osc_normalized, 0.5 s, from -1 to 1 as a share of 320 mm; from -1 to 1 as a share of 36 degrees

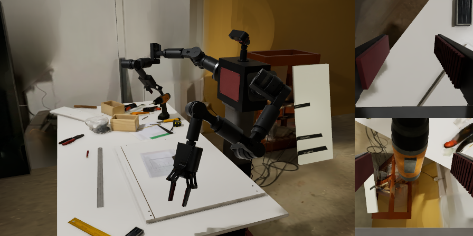R 306 -554 222, -53 -44 -72, 64 -77 0, 85. L 591 669 147, 34 26 -91, 61 -79 0, 54. Camera 935 1615 851, -32 -88 -34, -94 34 0

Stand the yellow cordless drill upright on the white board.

[-0.152, -0.108, -0.158, -0.009, -0.005, -0.091, -1.00, 0.000, 0.000, 0.000, 0.000, 0.000, 0.000, -0.32]
